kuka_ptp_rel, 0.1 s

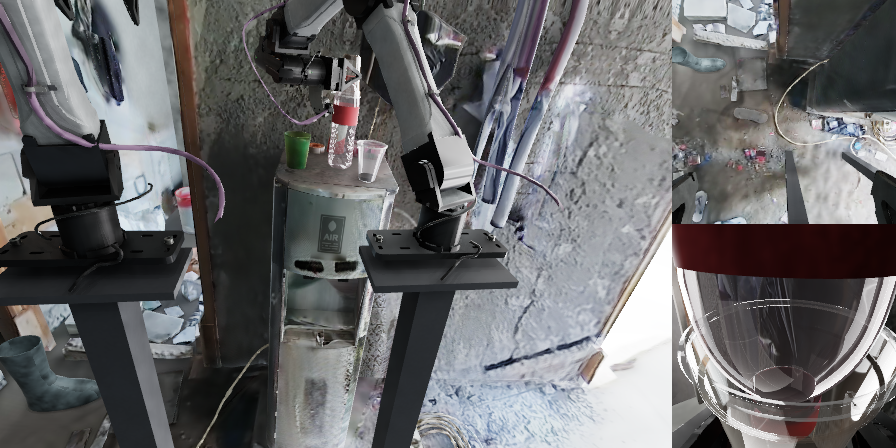R joints 29 127 102 -54 87 -102, 468 -163 228, 49 -87 -4, 87 49 -2, 55. L joints 14 76 90 -79 6 10, 276 278 305, 45 0 -89, 3 -100 1, 90. Camera -415 -1 286, 88 -16 -46, -14 -99 7

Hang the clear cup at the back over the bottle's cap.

R: PTP_REL {A1 -0.02, A2 -0.06, A3 -0.15, A4 0.19, A5 0.00, A6 -0.16}
R: GRIP(50.0)
